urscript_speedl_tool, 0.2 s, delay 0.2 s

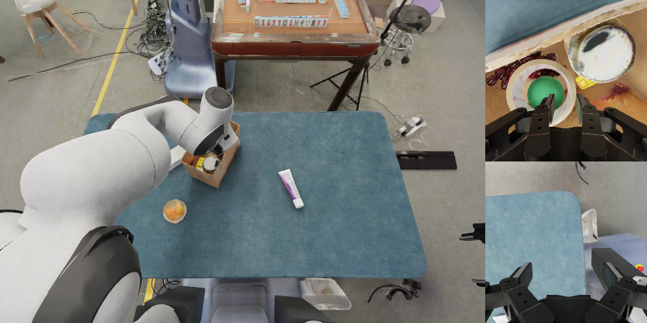R 539 552 -11, -3 100 -3, -11 -4 -99, 85. L -128 729 386, -22 97 10, -69 -8 -72, 28. Camera 852, 0 92 40, 100 0 0

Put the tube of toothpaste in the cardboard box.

speedl(in_tool([0.000, 0.000, 0.000, 0.00, 0.00, 0.00]), a=5) # right
rq_move(0) # right
speedl(in_tool([0.042, -0.018, -0.170, 0.04, 0.09, 0.18]), a=5) # left
rq_move(171) # left
